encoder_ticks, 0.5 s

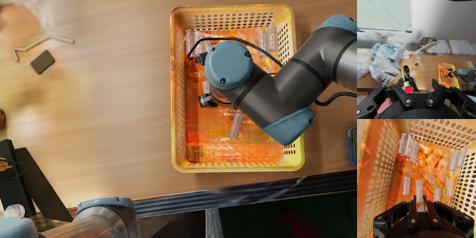R joints 128 -63 101 -127 -90 -147, 390 96 43, 0 0 -100, 9 -100 0, 22. L joints 0 -87 -27 -158 62 -90, 258 619 707, 47 -4 -88, 0 -100 4, 88. Camera 220 114 906, 17 12 -98, -14 -98 -15
3508,1326,3192,600,1025,377,22,2048,1054,1738,254,2755,1023,88

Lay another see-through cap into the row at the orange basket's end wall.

3498,1341,3162,614,1025,395,0,2048,1054,1738,254,2755,1023,88
